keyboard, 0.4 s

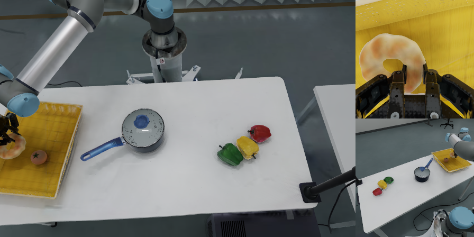R -659 919 388, 0 100 0, 30 0 95, 27. Camera 1022, -2 89 45, 100 2 0

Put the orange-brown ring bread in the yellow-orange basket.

> d2 f17 w2 x27
